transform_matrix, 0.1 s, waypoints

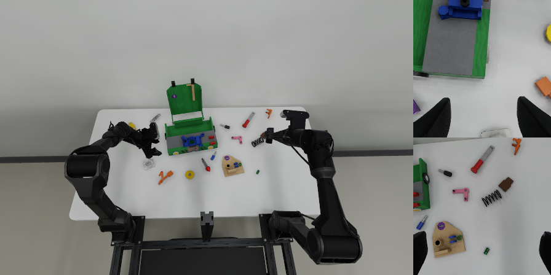R 276 -292 307, 56 9 -82, -1 -99 -12, 98. L 335 205 107, 13 -48 -87, -96 -27 1, 56. Camera -126 -9 991, 50 -1 -87, -2 -100 1
right matrix: 0.829 -0.012 0.560 0.276 -0.077 -0.993 0.093 -0.292 0.554 -0.120 -0.824 0.307; gripper: 0.098
left matrix: 0.235 -0.964 0.127 0.335 -0.838 -0.267 -0.477 0.205 0.493 0.006 -0.870 0.107; gripper: 0.056

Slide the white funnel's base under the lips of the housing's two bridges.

right matrix: 0.831 -0.015 0.556 0.276 -0.083 -0.992 0.098 -0.291 0.550 -0.127 -0.825 0.307; gripper: 0.100
left matrix: 0.319 -0.940 0.121 0.300 -0.866 -0.341 -0.366 0.264 0.385 0.012 -0.923 0.099; gripper: 0.058
